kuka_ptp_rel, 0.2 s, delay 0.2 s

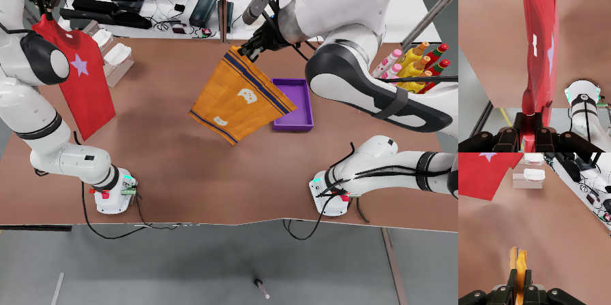R joints 44 -33 13 -118 5 126 -6, 253 -65 617, 39 54 -75, 87 -48 11, 11. L joints -8 16 9 -58 17 47 19, 461 611 555, -46 23 -86, -18 -97 -16, 11. Camera -245 -20 1088, 36 -1 -93, 1 -100 1

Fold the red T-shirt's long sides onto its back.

R: PTP_REL {A1 -0.08, A2 0.73, A3 -2.12, A4 0.38, A5 0.36, A6 0.11, A7 -2.39}
R: GRIP(0.0)
L: GRIP(0.5)
